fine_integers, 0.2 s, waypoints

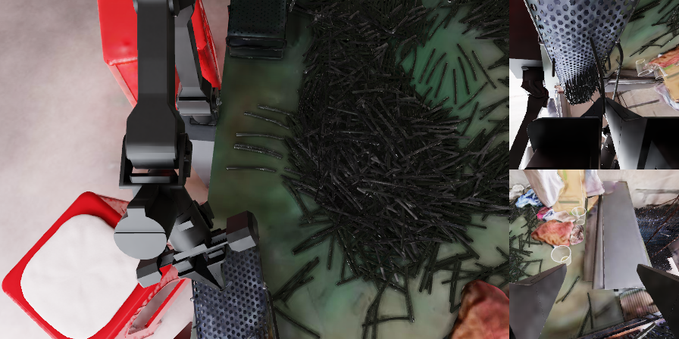R 352 -335 267, 75 -2 -66, -1 -100 1, 86. L 101 -45 208, 45 -67 -59, 89 41 21, 2. Camera 153 -1 747, -2 26 -97, 100 9 0
35212,-33464,26670,28500,-168,12914,8600,10135,-4498,20830,12963,18105,-3954,155

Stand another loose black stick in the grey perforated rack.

35217,-33465,26693,28494,-164,12924,8600,10153,-4502,20346,13002,18079,-3948,0
